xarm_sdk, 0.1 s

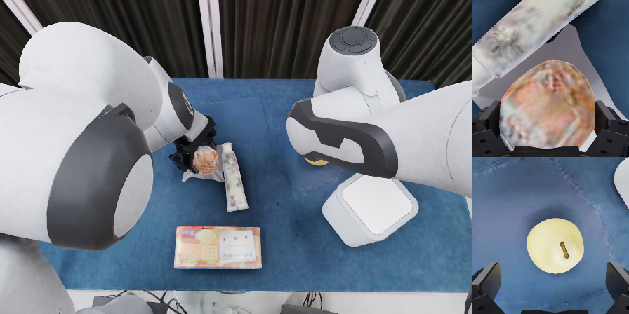R 474 -171 134, 0 -13 -99, -99 -10 1, 85. L 427 129 20, -20 -35 -91, -87 49 0, 71. Camera 110 11 853, 37 4 -93, 10 -100 0
right.set_servo_cartesian([473.7, -170.9, 133.9, 179.4, -7.2, -84.2])
right.set_gripper_position(848)
left.set_servo_cartesian([427.4, 128.8, 20.2, -179.8, -23.9, -119.7])
left.set_gripper_position(708)

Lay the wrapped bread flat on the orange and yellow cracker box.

right.set_servo_cartesian([473.8, -171.0, 133.9, 179.4, -7.2, -84.3])
right.set_gripper_position(850)
left.set_servo_cartesian([421.6, 134.0, 53.9, -180.6, -24.0, -119.4])
left.set_gripper_position(712)
